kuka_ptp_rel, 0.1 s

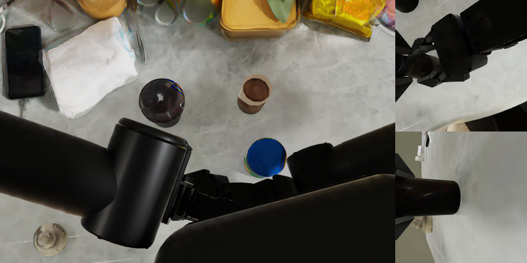R joints -44 -37 111 -112 140 -5 19, 192 96 73, 20 85 -49, -97 24 1, 44. L joints -91 26 -118 -145 58 74 -7, 190 92 159, -2 -1 -100, -83 55 1, 30. Camera 161 42 899, 17 -4 -98, -24 -97 0

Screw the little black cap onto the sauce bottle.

R: PTP_REL {A1 0.00, A2 0.05, A3 -0.03, A4 -0.02, A5 0.04, A6 0.07, A7 -0.01}
R: GRIP(0.0)
L: PTP_REL {A1 2.70, A2 0.86, A3 3.70, A4 1.06, A5 6.26, A6 3.52, A7 4.33}
L: GRIP(0.0)
